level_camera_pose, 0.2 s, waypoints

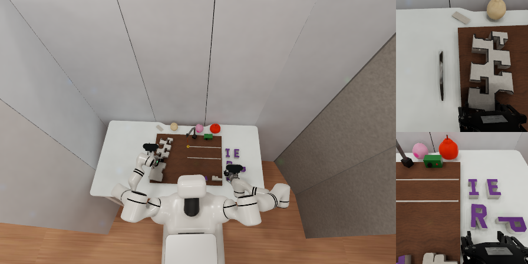R 239 1387 439, 2 84 54, 100 0 -4, 59. L -272 1415 532, 2 94 35, 100 0 -5, 55. Camera 1452, 1 88 48, 100 -1 0
R560847360502584554600500496059 L432854383502594535600500495055

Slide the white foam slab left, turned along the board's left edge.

R560846360502584554600500496059 L432853384499594535600500504062
